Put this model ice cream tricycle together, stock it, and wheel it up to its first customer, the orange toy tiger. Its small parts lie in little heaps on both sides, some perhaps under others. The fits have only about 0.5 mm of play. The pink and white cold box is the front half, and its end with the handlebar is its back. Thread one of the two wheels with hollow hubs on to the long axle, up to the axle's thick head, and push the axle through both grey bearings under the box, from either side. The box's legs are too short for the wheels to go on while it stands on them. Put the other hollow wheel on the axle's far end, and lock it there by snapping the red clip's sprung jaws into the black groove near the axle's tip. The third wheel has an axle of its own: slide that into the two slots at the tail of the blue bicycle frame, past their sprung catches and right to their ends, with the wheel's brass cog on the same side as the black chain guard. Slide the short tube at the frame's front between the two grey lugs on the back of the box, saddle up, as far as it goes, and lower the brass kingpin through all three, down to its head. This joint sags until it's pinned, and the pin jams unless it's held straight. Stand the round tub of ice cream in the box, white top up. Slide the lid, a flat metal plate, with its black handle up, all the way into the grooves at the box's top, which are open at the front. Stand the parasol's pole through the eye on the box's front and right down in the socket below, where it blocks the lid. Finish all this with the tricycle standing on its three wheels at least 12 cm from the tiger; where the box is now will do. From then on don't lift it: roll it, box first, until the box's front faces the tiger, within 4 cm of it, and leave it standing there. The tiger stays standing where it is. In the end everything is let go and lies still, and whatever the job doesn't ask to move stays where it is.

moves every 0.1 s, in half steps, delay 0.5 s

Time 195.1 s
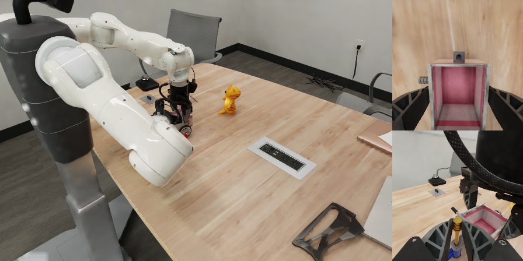C536 R469657497499532595600500501011e483599368 L482669507501600501559500419070e412585532

R500502496
R496502498
R497506499
R500508500
R502508499
hold
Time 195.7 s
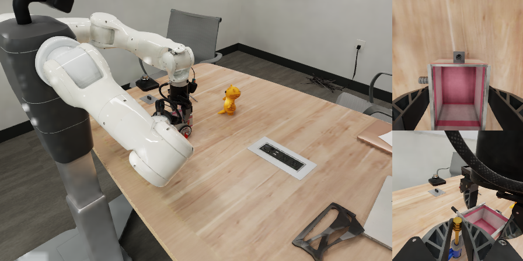C536 R469658497499531595600500502011e483599368 L482669507501600501559500419070e412585532

hold
hold
R500508500
R500516500
R500520500
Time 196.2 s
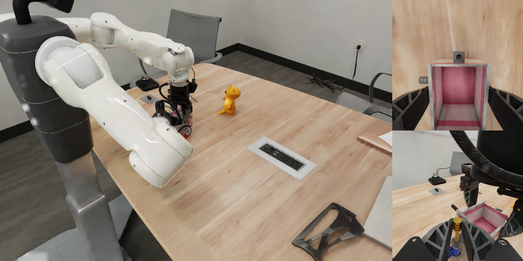C536 R469659497499532595600500502011e483600368 L482669507501600501559500419070e412585532

R500520500499500498490
R500518500
R501516502
R501510502
R500506500
R500506500
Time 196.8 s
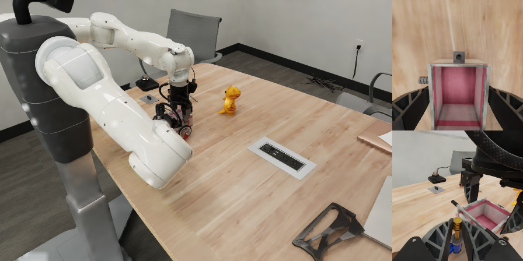C536 R469662497499532595600499502011e482601369 L482669507501600501559500419070e412585532

R502510499
R502510499
R502510499
R502510499
R502506499
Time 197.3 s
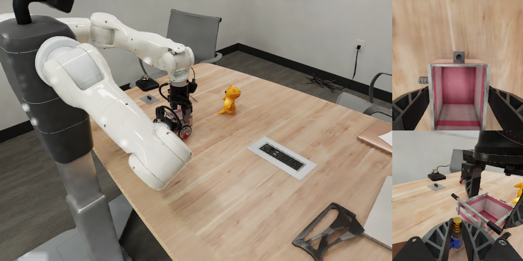C536 R469665497499532595600499502011e482603370 L482669507501600501559500419070e412585532

R502506499
R502504499
R502504499
R502504499
R502504499
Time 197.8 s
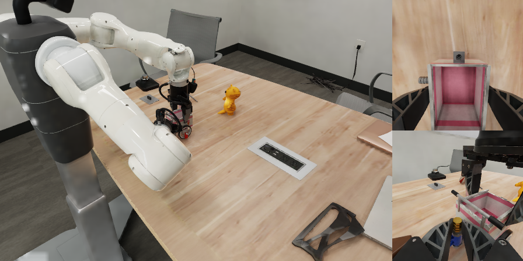C536 R469667497499531595600499502011e482604370 L482669507501600501559500419070e412585532

R502504499
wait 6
L500500500500500500514
L500500500500500500511
L500500500500500500509
L502498503
L502498503
L502500503
hold
L501466502
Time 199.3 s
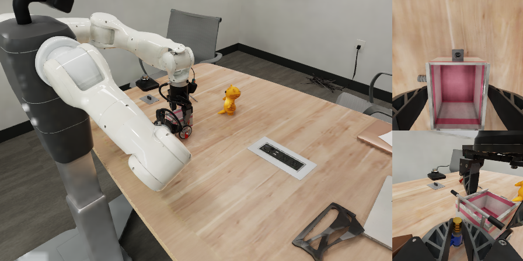C536 R469667497499532595600499502011e482604370 L482669506500600500559500419079e412585532

L501434502
L505440518500510496495
L503466534498522494495
L498486549498528494500
L500494552500532493500
